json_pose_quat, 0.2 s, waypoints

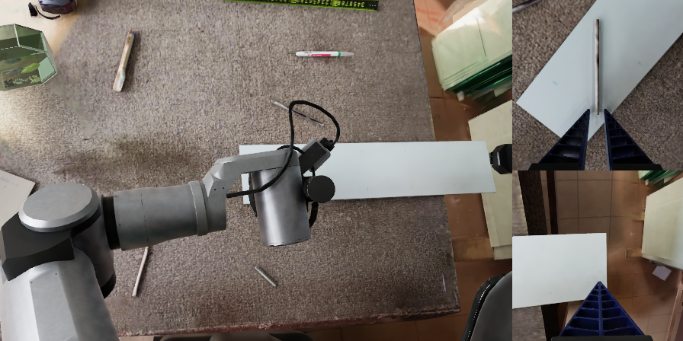R 377 -483 48, 18 -13 -97, 5 -99 14, 0. L 317 -14 18, 25 -26 -93, -72 -69 0, 22. Camera 141 185 841, 25 -18 -95, -2 -98 18
{"right": {"position": [0.377, -0.483, 0.048], "rotation": [0.068, 0.993, 0.033, 0.089], "gripper": 0.000}, "left": {"position": [0.317, -0.014, 0.018], "rotation": [0.072, 0.905, -0.384, 0.167], "gripper": 0.022}}

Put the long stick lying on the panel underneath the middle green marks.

{"right": {"position": [0.376, -0.483, 0.048], "rotation": [0.069, 0.993, 0.033, 0.089]}, "left": {"position": [0.317, -0.015, 0.018], "rotation": [0.071, 0.906, -0.384, 0.165], "gripper": 0.020}}
